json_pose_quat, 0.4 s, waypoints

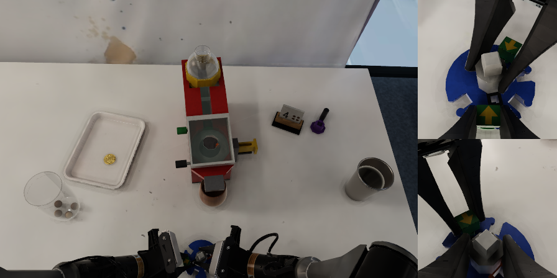R 134 -10 54, 22 81 -55, 96 -27 0, 26. L 122 35 46, 22 -67 -71, -95 -31 0, 20. Camera -5 -18 854, 50 0 -86, 2 -100 1
{"right": {"position": [0.134, -0.010, 0.054], "rotation": [0.288, -0.700, -0.532, -0.379], "gripper": 0.026}, "left": {"position": [0.122, 0.035, 0.046], "rotation": [0.221, 0.748, -0.544, 0.308], "gripper": 0.020}}

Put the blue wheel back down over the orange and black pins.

{"right": {"gripper": 0.016}, "left": {"position": [0.125, 0.031, 0.045], "rotation": [0.216, 0.748, -0.550, 0.302], "gripper": 0.034}}
